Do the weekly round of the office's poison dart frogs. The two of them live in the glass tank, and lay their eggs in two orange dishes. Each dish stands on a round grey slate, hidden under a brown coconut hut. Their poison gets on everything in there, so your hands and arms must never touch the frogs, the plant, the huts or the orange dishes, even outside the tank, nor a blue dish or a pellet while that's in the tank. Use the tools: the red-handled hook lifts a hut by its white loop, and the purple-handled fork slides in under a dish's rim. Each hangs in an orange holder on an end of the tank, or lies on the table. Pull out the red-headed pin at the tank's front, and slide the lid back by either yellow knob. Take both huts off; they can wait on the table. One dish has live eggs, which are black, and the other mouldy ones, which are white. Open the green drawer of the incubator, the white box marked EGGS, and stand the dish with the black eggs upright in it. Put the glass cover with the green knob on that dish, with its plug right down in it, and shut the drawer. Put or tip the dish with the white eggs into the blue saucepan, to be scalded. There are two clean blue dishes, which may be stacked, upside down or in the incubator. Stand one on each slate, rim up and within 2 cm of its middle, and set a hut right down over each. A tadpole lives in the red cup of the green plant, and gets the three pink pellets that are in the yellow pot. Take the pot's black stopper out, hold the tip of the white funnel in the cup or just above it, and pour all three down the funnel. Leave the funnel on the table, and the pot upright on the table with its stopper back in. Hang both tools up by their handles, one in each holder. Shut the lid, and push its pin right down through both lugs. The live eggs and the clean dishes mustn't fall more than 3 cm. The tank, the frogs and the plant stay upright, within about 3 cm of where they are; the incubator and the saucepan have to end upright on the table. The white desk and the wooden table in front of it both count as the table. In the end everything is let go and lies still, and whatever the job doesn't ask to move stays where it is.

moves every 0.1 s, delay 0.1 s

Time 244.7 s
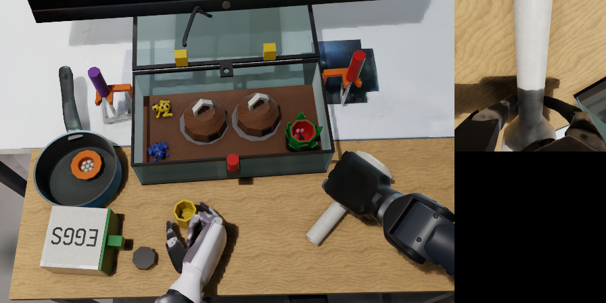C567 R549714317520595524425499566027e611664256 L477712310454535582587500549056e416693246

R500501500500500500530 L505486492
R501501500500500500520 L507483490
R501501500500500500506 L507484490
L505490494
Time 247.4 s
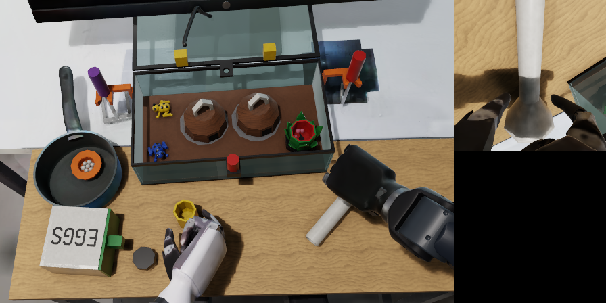C567 R549705317520595525425498567045e611662257 L478698302469552580590491542056e409687248

L480468496490505486500
L479480495488503489500
L478487496487501492500
L478492495485500492500
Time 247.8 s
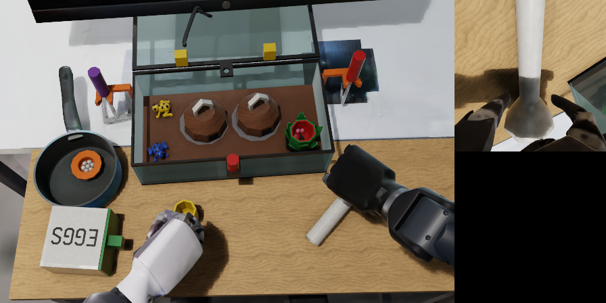C567 R549705317520595525425498567045e611662257 L472692299483569570591484539056e397676248

L479492496485499492500
L479496498485497493500e479477491
L480500499485496493500e483482490
L483509499484494494500
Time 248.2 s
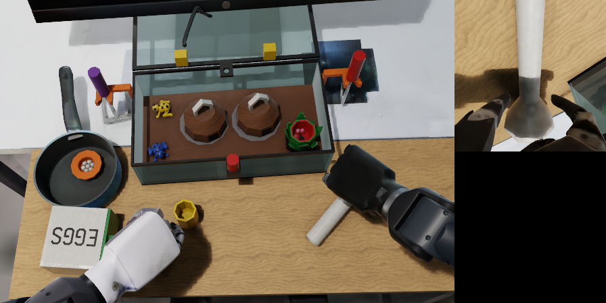C567 R549705317520595525425498567045e611662257 L466691295492586550589484543056e389667246

L484518499483492496500
L488523499483492495500
L490522500485492495500
L492515502491494497500
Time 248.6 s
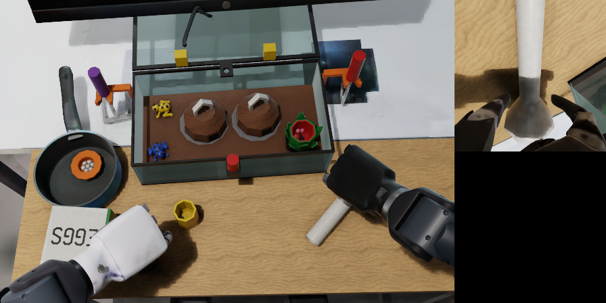C567 R549705317520595525425498567045e611662257 L462699293495596526584490553056e386664244

L494512502492495498500
L495512500491495497500e502508496
L495512501492496498500e503508496
L497511500493497498500
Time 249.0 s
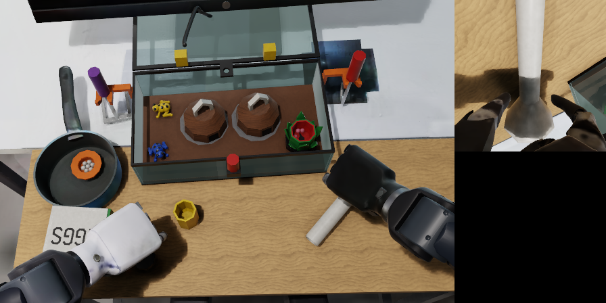C567 R549705317520595525425498567045e611662257 L459704293497599512580495559056e386665243

L499508500496497499500
L498506501497497499500
L499506501496498498500
L497507501495497498500
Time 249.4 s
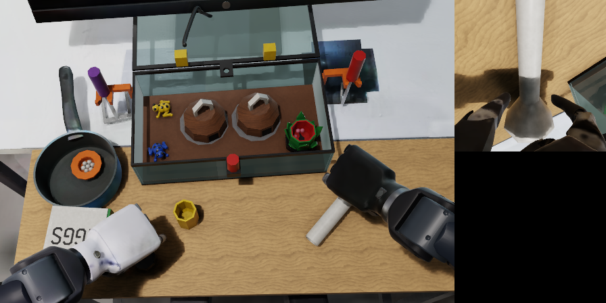C567 R549705317520595525425498567045e611662257 L459707292498600506579498561056e386666243

L497507502495497498500
L498505502497498498500
L500502502
hold
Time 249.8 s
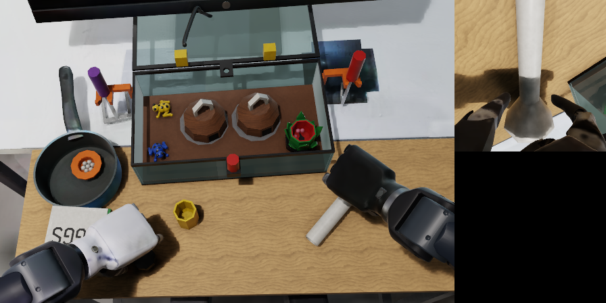C567 R549705317520595525425498567045e611662257 L458709292499600500577501563056e386667242

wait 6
L499508501
L499515500
L499520499
L500521497498500501500
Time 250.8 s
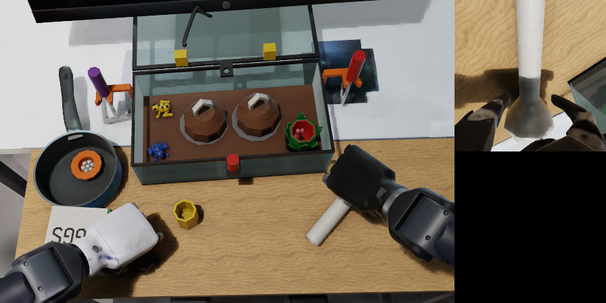C567 R549705317520595525425498567045e611662257 L458712293501600501577499564056e387668241

L500514497
L501506498
hold
L500501499500501501460
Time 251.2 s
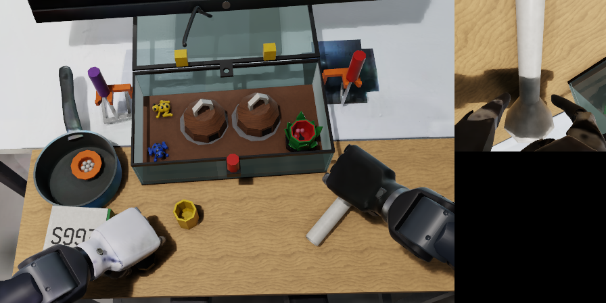C567 R549705317520595525425498567045e611662257 L458716293500600499576500565056e388670241

L500501499500501501460
L500501499500501501465
L500501499500500500468
L500501499500500500468
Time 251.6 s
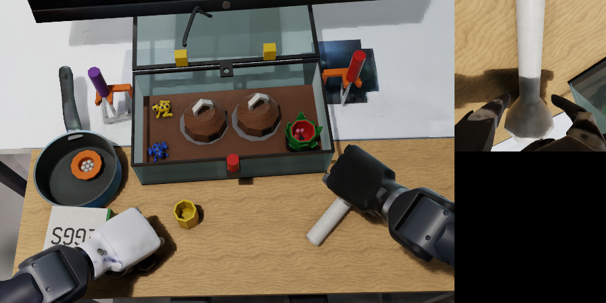C567 R549705317520595525425498567045e611662257 L458717293500600499577500564036e388670241

L500500499500500500468
L499493500
L499485501
L499481502
L498479504
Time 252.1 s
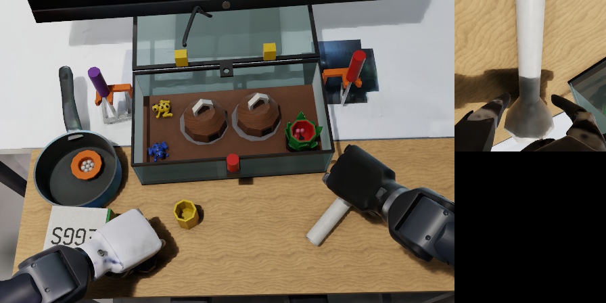C567 R549705317520595525425498567046e611662257 L459714292500600498577501563036e388669242

L498486504
L498492503
L498496502
L498497502
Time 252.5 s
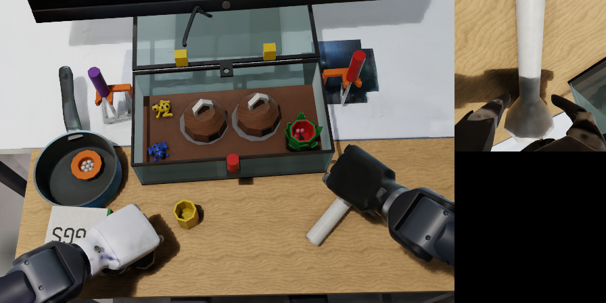C567 R549705317520595525425498567046e611662257 L458711292500600499577500563036e387667242

L498497502
L499497502
L499498502
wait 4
L503489503501501500490
L506478506
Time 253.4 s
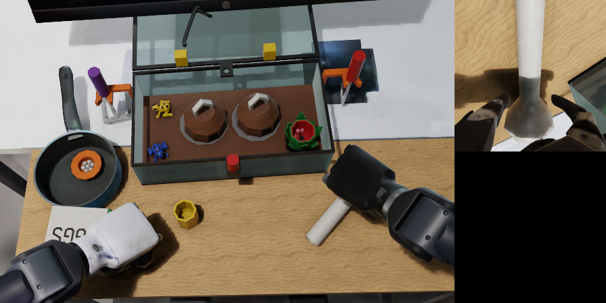C567 R549705317520595525425498567046e611662257 L458710293500600499577500564036e387666243

L512464512502503500490
L517456517502505500490
L523464525503507500490
L527476530503508500490
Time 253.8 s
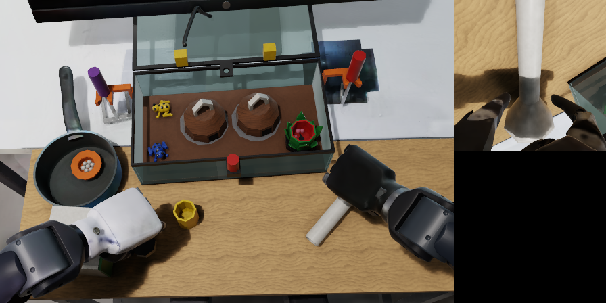C567 R549705317520595525425498567046e611662257 L462698296499600498579501561036e389662251

L524488524501506500490
L522498520501506500490
L519506517500506500490
L518509515500505500490
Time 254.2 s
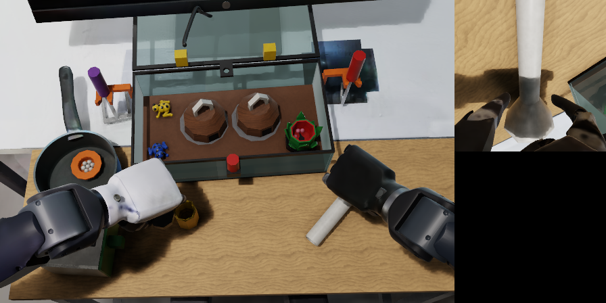C567 R549705317520595525425498567046e611662257 L470694305499600500584501554036e396660261

L516508512500504499490
L512505508501503499490
L507507505
L505509503
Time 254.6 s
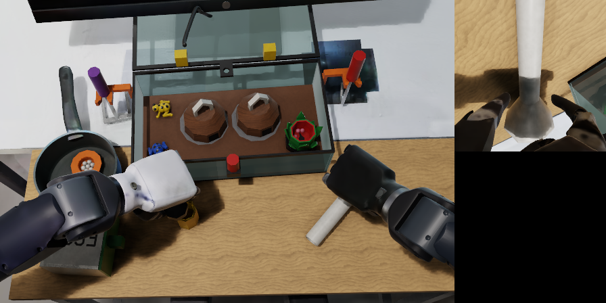C567 R549705317520595525425498567046e611662257 L474696310500600500586500551036e400662265

L505510502499502500490
L505510501e502497504
L504510501e501496504
L503509502
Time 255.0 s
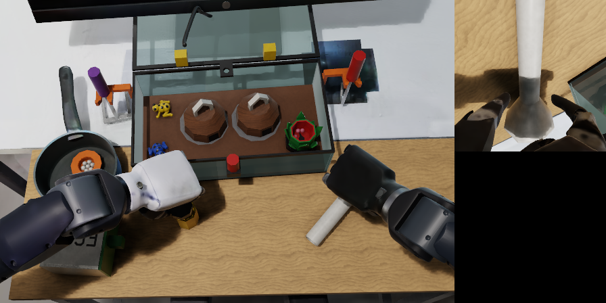C567 R549705317520595525425498567046e611662257 L476699310500600500587500549036e401662266

L502506502
L501504501
L502503500
L502503500
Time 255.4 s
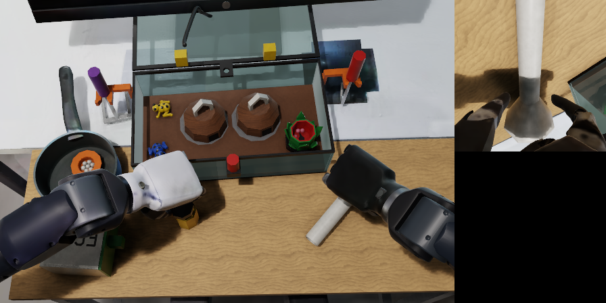C567 R549705317520595525425498567046e611662257 L476701311500600500587500549036e401662266

L502502500
hold
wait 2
L500503501500501500490
L500506503
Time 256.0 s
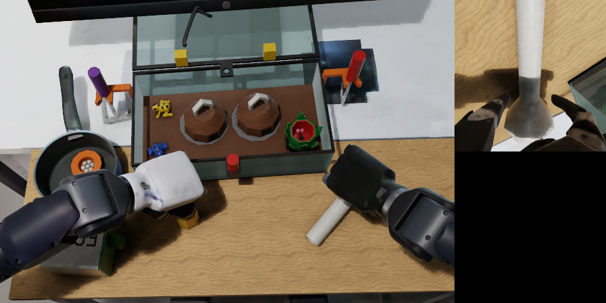C567 R549705317520595525425498567046e611662257 L476701311500600500587500549036e402662266

L500505501
L500503500
Le499495502
L500503499e499495502
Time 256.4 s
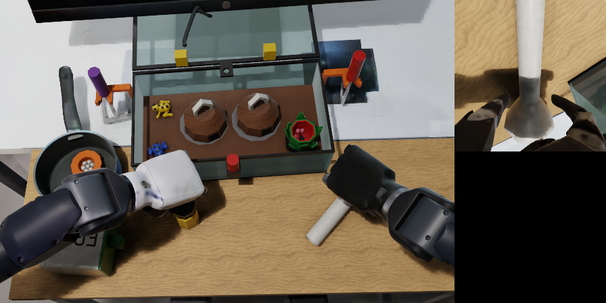C567 R549705317520595525425498567046e611662257 L477703312500600500588500548036e402662266

L499505500
L498503501
L498505500
L499507500
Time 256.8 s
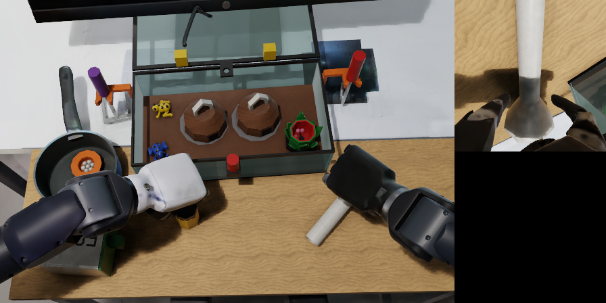C567 R549705317520595525425498567046e611662257 L477704312500600500588500548036e402662267

L499505500e498495502
L498503499e498493502
L496503499
L497503499
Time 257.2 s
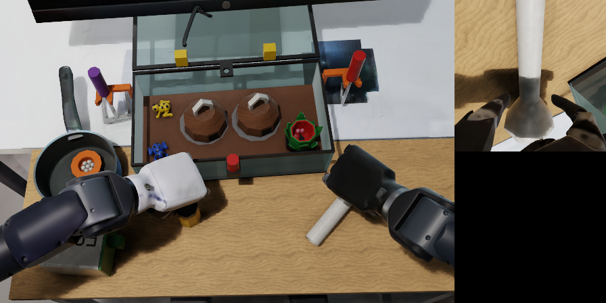C567 R549705317520595525425498567046e611662257 L477705312501600501588499548036e402661267

L498503498
L498503498
L498503498
L498502499
L499502499
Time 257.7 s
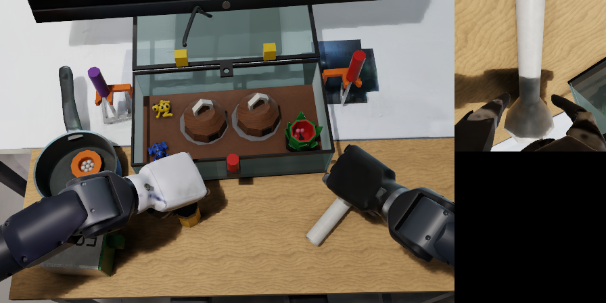C567 R549705317520595524425498567046e611662257 L477705312501600501588499548036e402661267

L499502499
L499502499500500501530
L499502499500500501530
L499502499499500501522
L501497502500500500507
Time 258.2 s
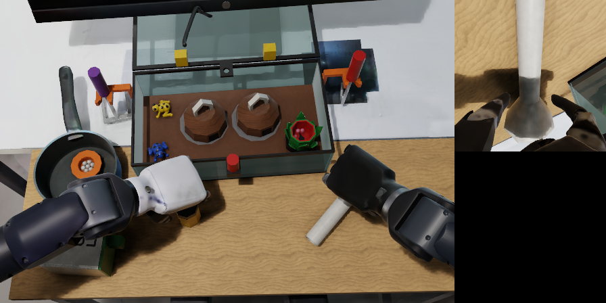C567 R549705317520595524425498567046e611662257 L477707311500600500588500548054e402661267

L501496502
L501497501
L501497501
L501498501
hold
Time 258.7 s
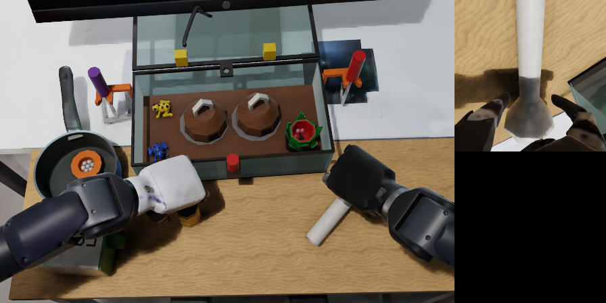C567 R549705317520595524425498567046e611662257 L476706312499600500587501548056e402661267

hold
hold
L500485501501500499500
L499470502
L499472504
